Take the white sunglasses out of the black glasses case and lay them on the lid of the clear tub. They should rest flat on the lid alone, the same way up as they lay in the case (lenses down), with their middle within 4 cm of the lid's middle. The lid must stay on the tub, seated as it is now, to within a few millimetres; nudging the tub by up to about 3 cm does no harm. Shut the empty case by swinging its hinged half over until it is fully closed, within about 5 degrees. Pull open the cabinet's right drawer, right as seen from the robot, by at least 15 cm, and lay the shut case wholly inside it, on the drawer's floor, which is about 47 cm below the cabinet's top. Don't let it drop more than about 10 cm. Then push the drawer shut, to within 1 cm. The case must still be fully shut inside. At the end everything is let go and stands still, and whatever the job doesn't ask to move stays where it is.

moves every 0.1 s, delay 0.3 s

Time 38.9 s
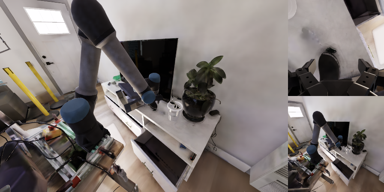C532 R513631423497598521402501481083

R503515536
R503510524
R502506515
R502503509
R502501506
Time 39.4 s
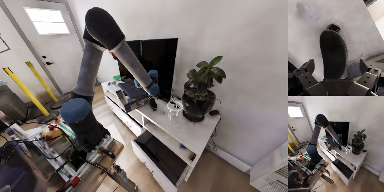C532 R513635439497598518401499487085

R502500504
R503499504
R503499503
R502499503
hold
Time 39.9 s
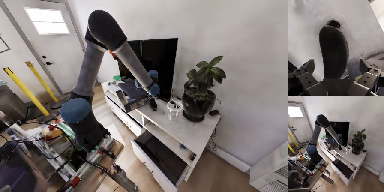C532 R513636441497598518401499487085

hold
hold
hold
hold
R499505500
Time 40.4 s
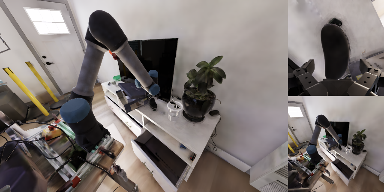C532 R514636442498598518401500487085

R499510501
R498523505
R497535508499500501500
R497543510
R497549512
R498543510
R498536508
R499526505
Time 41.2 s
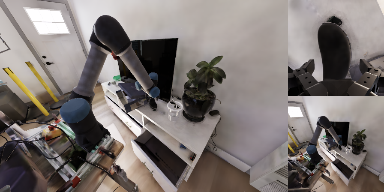C532 R513645444497598517401499487085

R499518503
R500511502500500500460
R500506501500500500460
R500503500500500500460
hold
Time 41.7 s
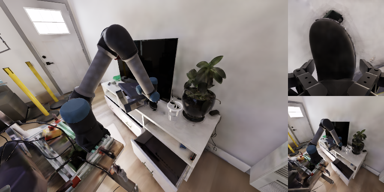C532 R512654446497598517401499487085

R500501500500500500460
R500499500500500500460
R500499499500500500460
R500499499500500500460
R501496498
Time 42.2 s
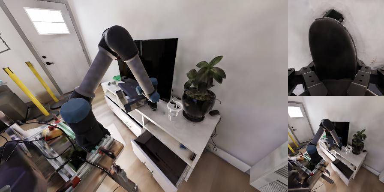C532 R512654446497598517401499487063

R503494496
R507487485
R511480475
R510477457500497500490
R508476443500495500490
R498482428500489500490
R488488417500483500490
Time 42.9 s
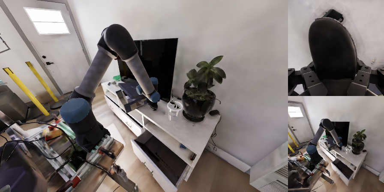C532 R514651443497598517401499487063

R480494410500478500490
R474498406500474500490
R471500405500472500490
R470501404500471500490
R470502404500471500490
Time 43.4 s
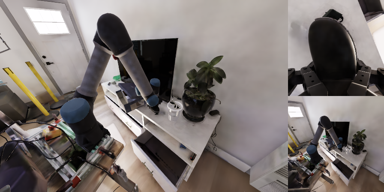C532 R512648420494598516404499471063

R470503405500472500490
R477512409501474500490
R483520414501477500490
R497539424501483500490
R509556433500488500490
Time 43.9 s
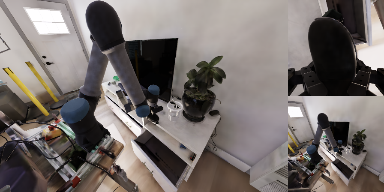C532 R504649391489598514417499444063

R520573441500493500490
R528585447500496500490
R533592451
R536597453
R534600458
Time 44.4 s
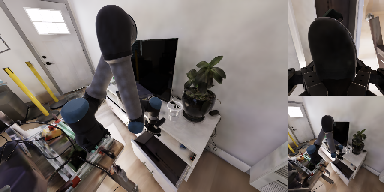C532 R506664370487598513426499433063

R531602461
R526605467
R522607472
R516610479
R511612484
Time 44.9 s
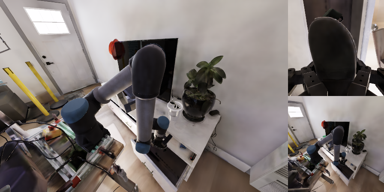C532 R516693358487598513427499432063

R505613490
R502615493
R499615496
R498616497
R498609498
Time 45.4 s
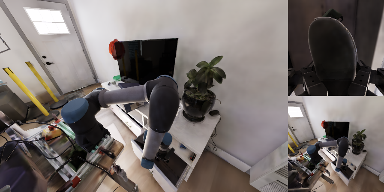C532 R521727353487598513427499432063

R498603498
R498582499
R498563499
R498542499
R498527499
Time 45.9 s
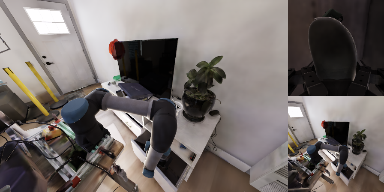C532 R521759352488598513427500432063

R498516499
R498509499
R499505499
R499502498
hold
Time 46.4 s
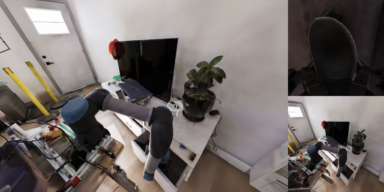C532 R520770353488598513427500432063

hold
hold
hold
hold
hold
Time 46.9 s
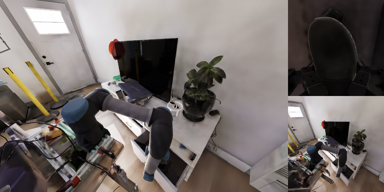C532 R520771352487598513427499432063

hold
R500499501500500500520
R501499500500500500520
R501499500500500500520
R501499501500500500520
R501499501500500500519
R501500501500500500505
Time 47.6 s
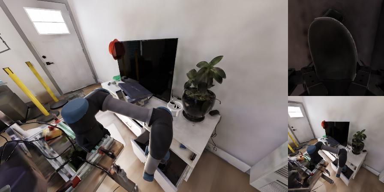C532 R520771352487598513427499432063

R501493501
R500487500
R500469500
R500453500
R502435498502500500492
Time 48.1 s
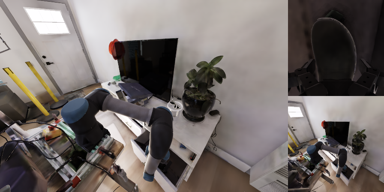C532 R520770352487598513427499432082

R504421495503500500492
R507408490507499501475
R509399485509499502475
R510395480512499503463
R509394476514499503466
